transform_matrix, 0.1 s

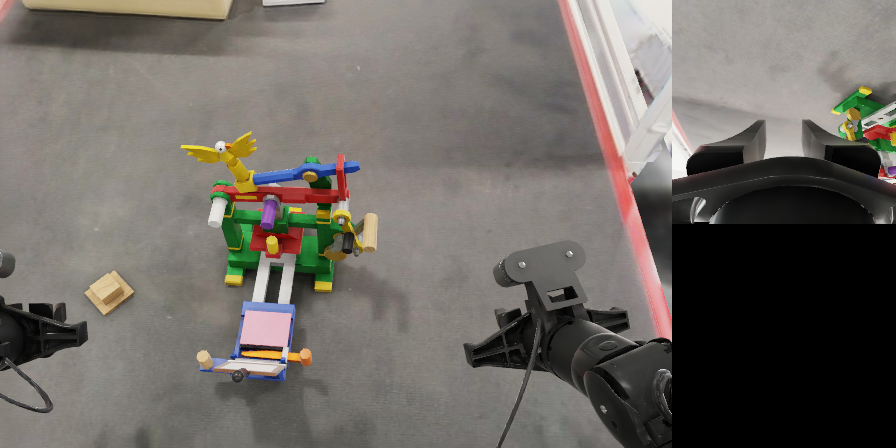R 284 -226 224, 58 8 -81, -28 95 -10, 30. L 277 310 234, 66 3 -75, -3 100 1, 41. Camera 22 -23 795, 56 0 -83, 1 -100 0
right matrix: -0.766 -0.281 0.578 0.284 -0.287 0.954 0.084 -0.226 -0.575 -0.101 -0.812 0.224; gripper: 0.030
left matrix: -0.750 -0.032 0.661 0.277 -0.017 0.999 0.028 0.310 -0.661 0.010 -0.750 0.234; gripper: 0.041

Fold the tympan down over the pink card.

right matrix: -0.716 -0.388 0.580 0.280 -0.412 0.906 0.097 -0.193 -0.564 -0.170 -0.808 0.229
